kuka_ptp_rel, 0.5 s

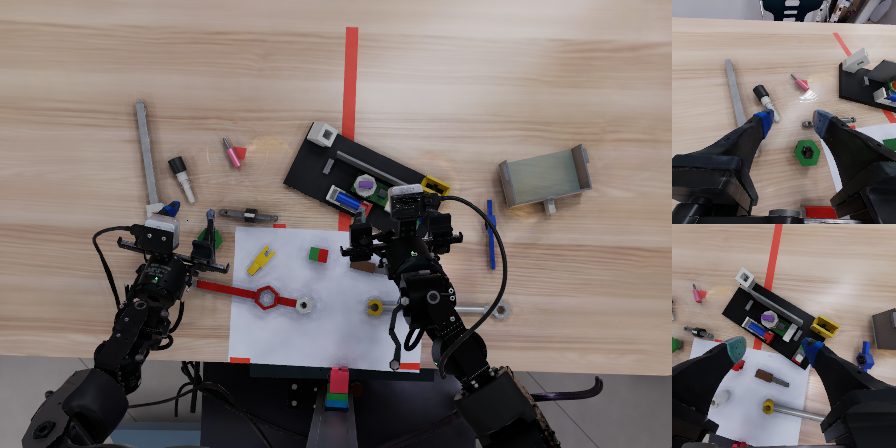R joints 8 18 -34 93 26 -25 -46, 323 -52 108, 61 20 -76, 17 -98 -12, 69. L joints -6 -49 51 67 -61 -1 -21, 314 236 62, 86 -22 -47, -19 -98 10, 48. Camera 222 20 1209, 7 0 -100, 4 -100 0

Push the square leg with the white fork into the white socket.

R: PTP_REL {A1 -14.78, A2 13.13, A3 5.67, A4 -0.80, A5 5.88, A6 22.26, A7 32.36}
R: GRIP(70.4)
L: PTP_REL {A1 -7.63, A2 5.14, A3 -5.82, A4 -6.61, A5 -3.54, A6 11.11, A7 18.61}
L: GRIP(48.2)
